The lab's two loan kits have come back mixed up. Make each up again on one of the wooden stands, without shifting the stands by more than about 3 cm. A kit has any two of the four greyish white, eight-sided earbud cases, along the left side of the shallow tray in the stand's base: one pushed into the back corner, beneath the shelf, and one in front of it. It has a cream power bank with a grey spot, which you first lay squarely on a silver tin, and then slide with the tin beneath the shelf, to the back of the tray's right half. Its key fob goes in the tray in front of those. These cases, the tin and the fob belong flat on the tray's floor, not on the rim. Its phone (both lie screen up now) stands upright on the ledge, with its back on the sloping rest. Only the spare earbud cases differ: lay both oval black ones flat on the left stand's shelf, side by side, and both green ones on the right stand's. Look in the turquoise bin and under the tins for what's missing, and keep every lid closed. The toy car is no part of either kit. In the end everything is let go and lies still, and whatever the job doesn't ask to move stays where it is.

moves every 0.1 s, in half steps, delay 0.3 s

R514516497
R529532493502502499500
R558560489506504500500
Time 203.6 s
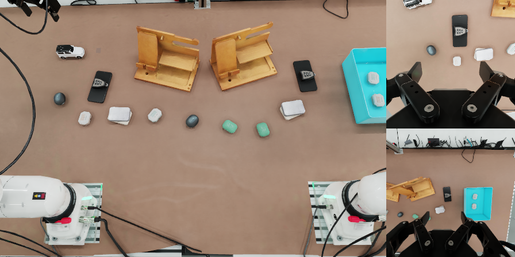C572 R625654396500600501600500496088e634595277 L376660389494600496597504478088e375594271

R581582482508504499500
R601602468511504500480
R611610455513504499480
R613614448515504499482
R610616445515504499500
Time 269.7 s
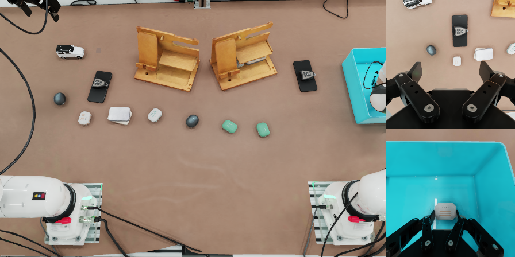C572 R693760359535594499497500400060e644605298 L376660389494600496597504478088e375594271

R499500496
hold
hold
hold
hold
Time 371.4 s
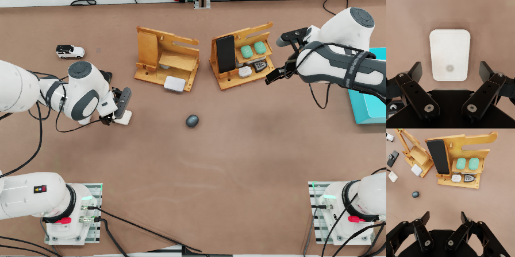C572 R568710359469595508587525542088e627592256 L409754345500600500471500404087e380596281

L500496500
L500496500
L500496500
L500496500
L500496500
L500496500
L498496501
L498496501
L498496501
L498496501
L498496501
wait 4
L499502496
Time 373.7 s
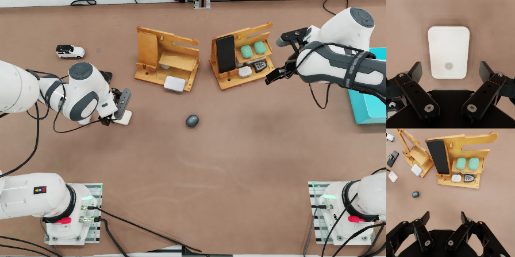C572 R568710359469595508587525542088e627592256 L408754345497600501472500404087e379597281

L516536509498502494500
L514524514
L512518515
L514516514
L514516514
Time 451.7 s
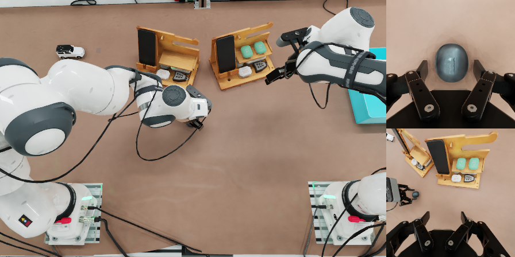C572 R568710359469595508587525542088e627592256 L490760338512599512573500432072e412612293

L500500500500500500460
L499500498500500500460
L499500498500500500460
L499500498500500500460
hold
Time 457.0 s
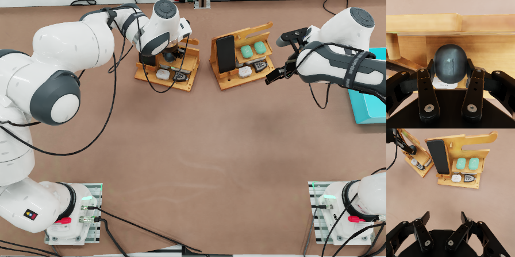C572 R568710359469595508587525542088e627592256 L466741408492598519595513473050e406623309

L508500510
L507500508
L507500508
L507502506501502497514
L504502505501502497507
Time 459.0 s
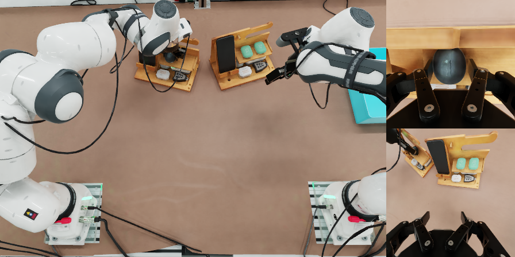C572 R568710359469595508587525542088e627592256 L467743409494598519595511472057e406624310

L384440381498490501500
L339454392497484499500
L310468405497480499500
L300478418497478497515
L300484424497478497515
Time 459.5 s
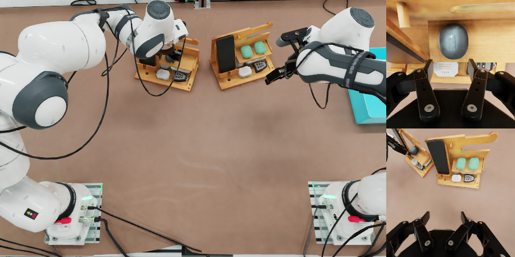C572 R568710359469595508587525542088e627592256 L461735400495598518596510472057e402615303

L305490426497480497515
L311492426497480497500
L317496424497480497500
L320500425497480497500
L324504426499480496500
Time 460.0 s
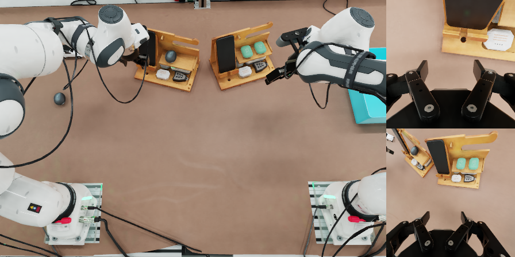C572 R568710359469595508587525542088e627592256 L430733391494599514598508484072e389603293

L327508427499480496500
L329514428499480496500
L332520429498482494500
L335524432498482494500
L338528433498482494500
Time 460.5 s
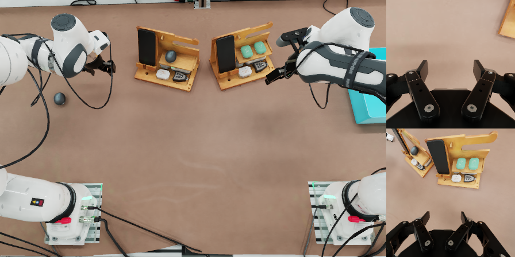C572 R568710359469595508587525542088e627592256 L392736383495599510600505498072e379598285

L341532436498480494500
L344534438499480496500
L362540446499482496500
L377548453499484496500
L420554464499490496500
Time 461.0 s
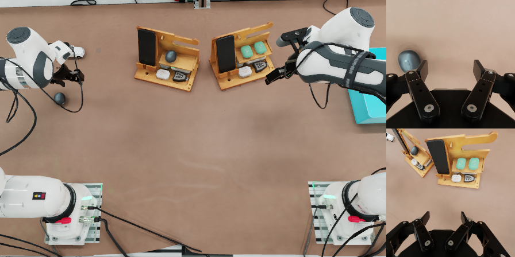C572 R568710359469595508587525542088e627592256 L359742374497600507599502510072e372597284

L451558474499494498500
L483542483
L499526492
L507510495
L507500497
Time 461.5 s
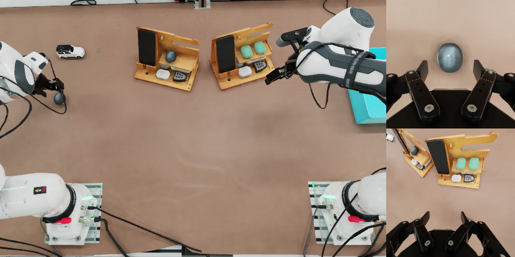C572 R568710359469595508587525542088e627592256 L338750367499600507598500518072e366599288

L505498496
L504498494
L504498494
L506498493
L506498493
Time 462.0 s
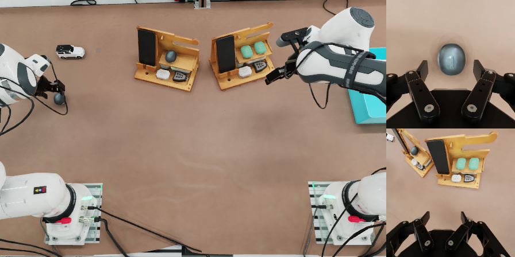C572 R568710359469595508587525542088e627592256 L338752367499600506598500518072e366601290

L504498494
L503498492
L502498493
L500496494
L499496496
L499494498
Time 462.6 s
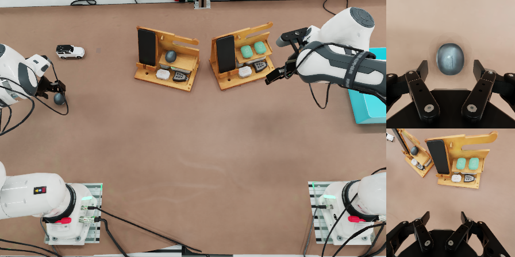C572 R568710359469595508587525542088e627592256 L339752367499600506598500518072e366601290

L499494498
L499496498
hold
hold
hold
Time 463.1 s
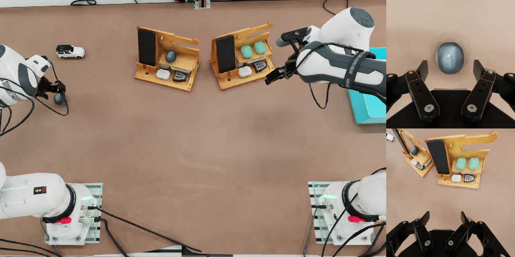C572 R568710359469595508587525542088e627592256 L339752367499600507598500518072e366600290

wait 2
L498514501
L499526503
L499538503498502501500
L498552507
L497558510
L498558511500504500500
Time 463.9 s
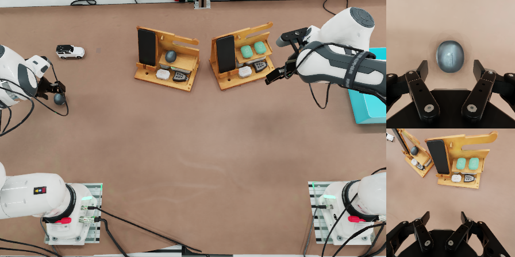C572 R568710359469595508587525542088e627592256 L339752366499600507598500518072e366600290

L499546513
L497534516
L496522517
L494516519
L494514519
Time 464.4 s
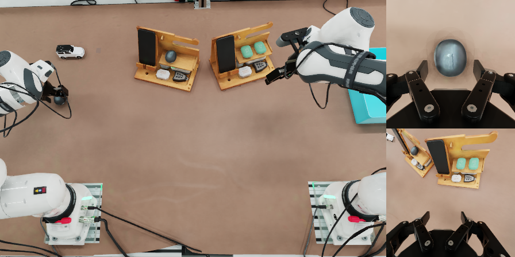C572 R568710359469595508587525542088e627592256 L339759365499600506599500517072e366603294

L496514519
L495516515
L497514510
L498510505498500501460
L501504502500500500460
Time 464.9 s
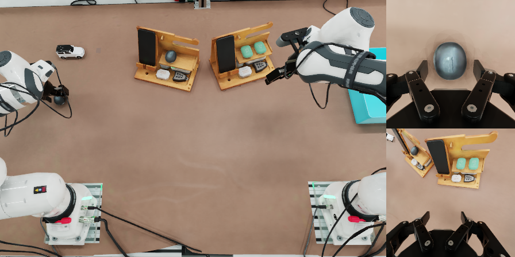C572 R568710359469595508587525542088e627592256 L339759366499600507599500517072e365604295

L501498502500500500460
L502496499500500500460
L501496497500500500460
L501496497500500500460
L501496497500500500460
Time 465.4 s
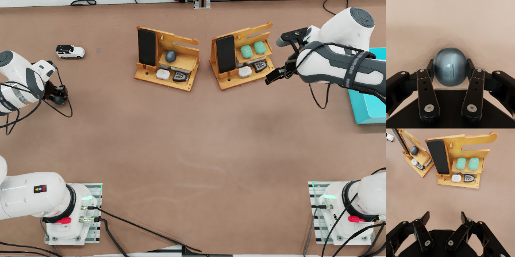C572 R568710359469595508587525542088e627592256 L338762367499600506599500516051e364605298

L501496497
L501496497
L501496497
L501496497
L501496497
L501496497
L501496497
L501496497
L501496497
L501496497
L503496497
L502498495
L502498495
L502500495
hold
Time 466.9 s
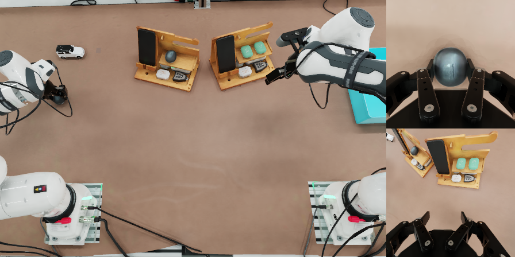C572 R568710359469595508587525542088e627592256 L338761368499600507599500516051e364605298

hold
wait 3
L497474499
L497450499
L527420503501502502490
L556398507501504502490
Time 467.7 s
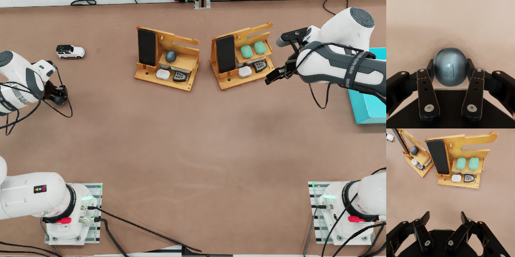C572 R568710359469595508587525542088e627592256 L339761367499600506599500516051e365604296

L608406513503510501490
L643420516503512501490
L661438518503516501490
L668452520503516501490
L665458523501516504490
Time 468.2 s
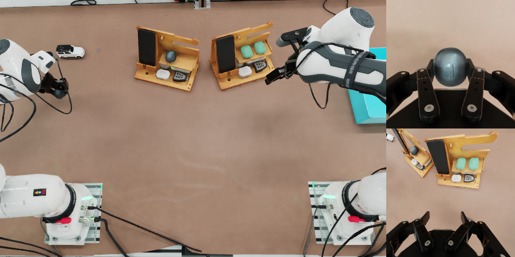C572 R568710359469595508587525542088e627592256 L349747369501600507599499514051e369599287

L659460525501516504490
L657460530503516503490
L656460539503516503490
L658464545503516503490
L662468548503516503490
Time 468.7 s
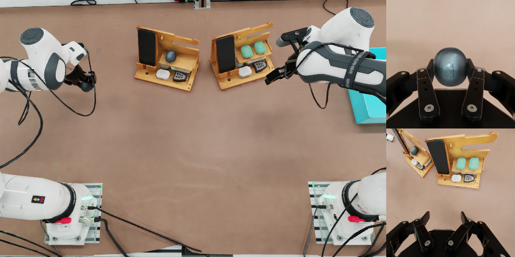C572 R568710359469595508587525542088e627592256 L383738372503600508600497503051e376595278

L667474550503516503490
L667484552501514502490
L671498557501514502490
L673508561501516502490
L676516564501516502490
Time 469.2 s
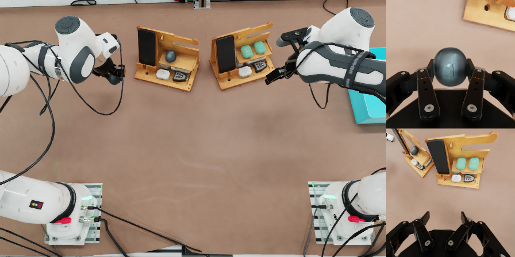C572 R568710359469595508587525542088e627592256 L412729375505599510600496492051e381595276

L681520564501516502490
L683520565501514502490
L683520565503514501490
L675532579503512501490
L665544591503512501490
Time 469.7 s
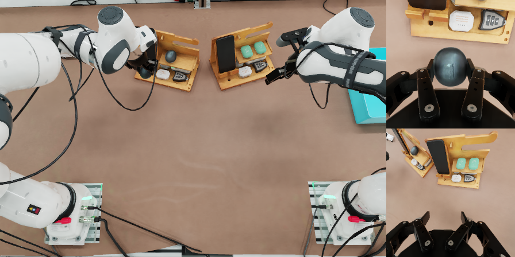C572 R568710359469595508587525542088e627592256 L445725379507599510598495481051e389599284

L621570610501506502490
L582590625
L546592620
L526584608
L515560580
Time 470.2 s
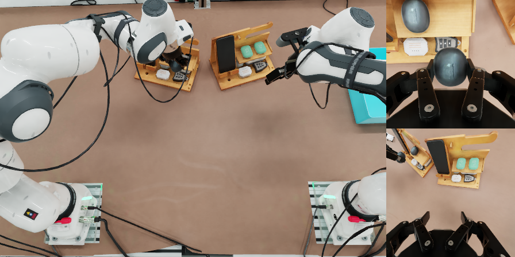C572 R568710359469595508587525542088e627592256 L478728388509599510595494471051e402611298

L510536554
L504520539
L501514530
L499516526
L498518524
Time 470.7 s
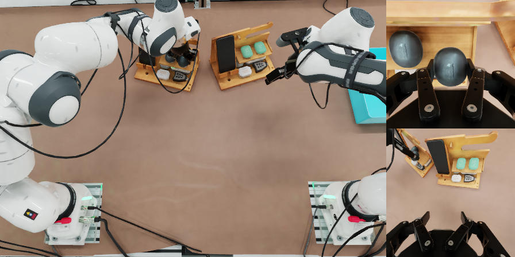C572 R568710359469595508587525542088e627592256 L482738400509599509596494472051e407623309

L499520520
L500518517
L500512511
L500504506
hold
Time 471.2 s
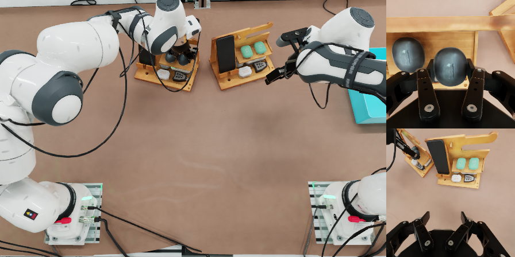C572 R568710359469595508587525542088e627592256 L482738402508599510596496471051e408625310

L503494497
L502494493
L500496494
L498498494
L496498495
